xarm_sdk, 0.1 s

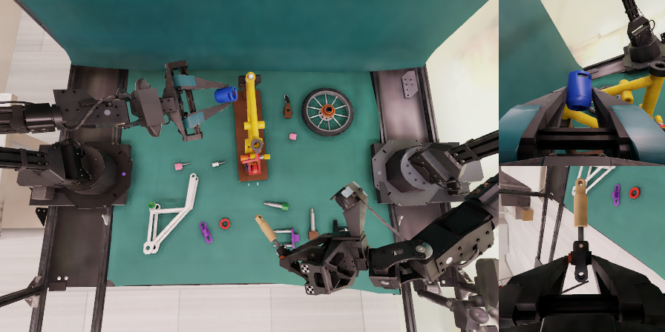R -213 -56 302, -7 77 -63, 27 -59 -76, 25. L 105 67 319, 20 -98 -1, -87 -17 -46, 27. Camera -150 25 793, 22 -2 -97, 0 -100 2
right.set_servo_cartesian([-213.3, -56.4, 301.6, -129.6, -9.6, 12.9])
right.set_gripper_position(352)
left.set_servo_cartesian([104.7, 66.6, 319.2, -91.9, -62.6, -166.9])
left.set_gripper_position(372)

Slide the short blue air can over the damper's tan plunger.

right.set_servo_cartesian([-218.2, -55.9, 316.6, -127.6, -9.7, 13.5])
right.set_gripper_position(0)
left.set_servo_cartesian([73.5, 52.5, 326.8, -89.9, -57.0, -173.8])
left.set_gripper_position(0)
